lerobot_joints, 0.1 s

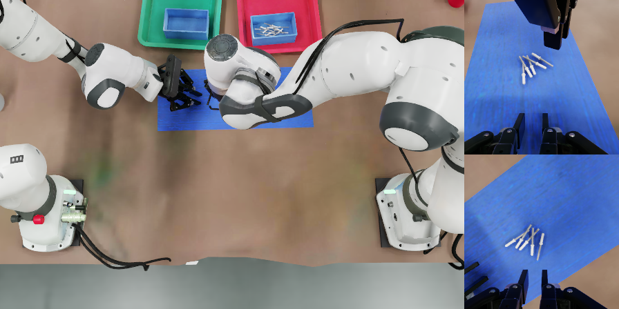R joints 57 27 5 -116 -3 142 97, 273 8 72, -2 -1 -100, -54 -84 1, 20. L joints 16 51 -42 -144 46 196 40, 314 104 17, -7 -69 -72, -99 11 0, 24. Camera -158 -23 1257, 23 1 -97, 0 -100 -1
{"right_j1.pos": 57.5, "right_j2.pos": 27.0, "right_j3.pos": 4.8, "right_j4.pos": -115.6, "right_j5.pos": -2.6, "right_j6.pos": 142.0, "right_j7.pos": 97.0, "right_grip.pos": 22, "left_j1.pos": 15.9, "left_j2.pos": 51.2, "left_j3.pos": -42.1, "left_j4.pos": -143.7, "left_j5.pos": 46.1, "left_j6.pos": 196.2, "left_j7.pos": 39.9, "left_grip.pos": 27}

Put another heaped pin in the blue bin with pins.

{"right_j1.pos": 57.5, "right_j2.pos": 29.4, "right_j3.pos": 4.7, "right_j4.pos": -116.1, "right_j5.pos": -4.1, "right_j6.pos": 145.5, "right_j7.pos": 94.6, "right_grip.pos": 23, "left_j1.pos": 15.9, "left_j2.pos": 51.4, "left_j3.pos": -42.1, "left_j4.pos": -143.5, "left_j5.pos": 45.9, "left_j6.pos": 195.8, "left_j7.pos": 39.8, "left_grip.pos": 28}
